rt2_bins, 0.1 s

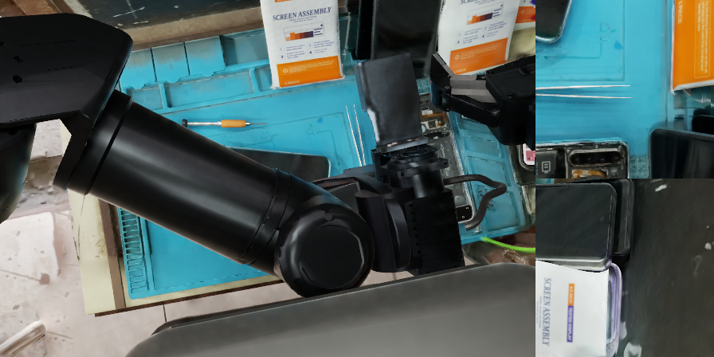R 354 -236 139, 79 10 -60, 12 -99 -1, 107. L 255 -117 35, 30 1 -95, 1 -100 -1, 24. Camera 154 15 761, 16 -3 -99, -18 -98 0

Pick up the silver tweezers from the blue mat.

0 128 128 128 128 128 128 0 129 128 127 128 128 128 200
